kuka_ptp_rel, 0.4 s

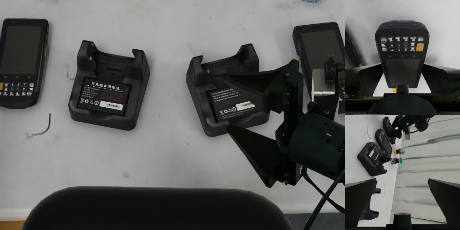R joints 11 100 35 48 -43 85, 379 -56 199, 56 80 -23, 24 12 96, 82. L joints 13 151 120 -37 4 12, 571 363 25, 39 -1 -92, -1 100 -1, 69. Camera -9 4 849, 50 1 -87, 2 -100 0

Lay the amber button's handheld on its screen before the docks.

R: GRIP(83.6)
L: PTP_REL {A1 2.54, A2 -10.37, A3 -5.88, A4 -4.78, A5 11.19, A6 -6.93}
L: GRIP(28.5)
